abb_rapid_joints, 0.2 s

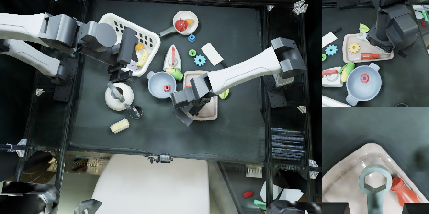R joints 5 116 87 -64 0 -32, -74 -134 53, 0 -4 -100, 66 75 -3, 17. L joints -1 74 77 -46 0 -1, -43 125 257, -9 -74 -67, -99 11 1, 73. Camera -305 21 937, 20 1 -98, 3 -100 -1
T_ROB_R: MoveAbsJ [5.0,116.3,87.5,-63.5,-0.3,-31.9], vmax, fine, tool0;
T_ROB_R: g_MoveTo 16.8;
T_ROB_L: MoveAbsJ [-0.8,73.6,77.3,-45.8,-0.3,-0.8], vmax, fine, tool0;
T_ROB_L: g_MoveTo 73.0;

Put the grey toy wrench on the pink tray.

T_ROB_R: MoveAbsJ [5.0,116.3,87.5,-63.5,-0.4,-31.9], vmax, fine, tool0;
T_ROB_R: g_MoveTo 0.0;
